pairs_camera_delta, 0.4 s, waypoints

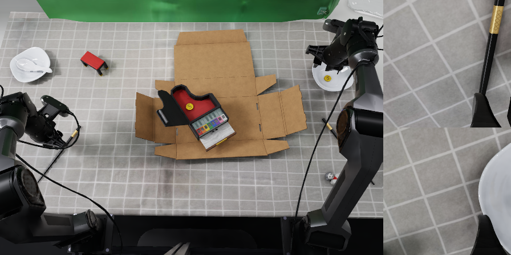R 405 -194 887, 6 13 99, 94 32 -10, 32. L -400 44 835, -3 41 91, 86 48 -19, 21. Camera 856, -2 -34 -94

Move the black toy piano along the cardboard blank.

R: position x=-169 y=+14 z=-36 rotation rx=+0.4 ry=-7.1 rz=-21.6 grip=+1 | L: position x=+0 y=+0 z=+0 grip=+1
